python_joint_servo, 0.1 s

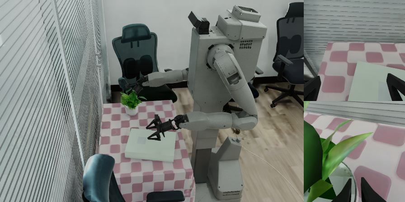R joints 8 -26 -2 89 -19 -28 34, 561 -320 90, 68 48 -56, 43 -87 -23, 13. L joints -32 3 3 -126 5 26 0, 443 240 221, 93 -1 -36, 0 -100 3, 89. Camera 564 1581 1384, -9 -82 -56, -99 11 0
right.servo_j([0.135, -0.452, -0.034, 1.547, -0.330, -0.494, 0.597])
right.gripper.move(0.013)
left.servo_j([-0.552, 0.054, 0.045, -2.194, 0.093, 0.448, 0.006])
left.gripper.move(0.089)

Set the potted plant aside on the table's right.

right.servo_j([0.140, -0.453, -0.032, 1.543, -0.325, -0.502, 0.587])
right.gripper.move(0.041)
left.servo_j([-0.549, 0.056, 0.051, -2.194, 0.097, 0.452, 0.010])
